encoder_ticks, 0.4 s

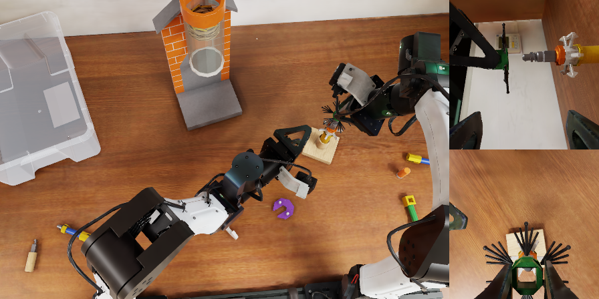R joints -12 95 87 -68 -27 -64, 362 -245 199, 29 41 -87, 82 -57 1, 22. L joints -51 111 49 58 3 91, 325 -161 167, 59 -80 -8, -5 6 -100, 60. Camera 23 29 893, 37 -3 -93, -8 -100 0
1908,3134,3043,1269,1740,1318,22,1463,3306,2603,2713,2081,3086,60

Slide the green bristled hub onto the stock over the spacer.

1906,3134,3005,1304,1740,1323,20,1463,3306,2603,2713,2081,3086,60
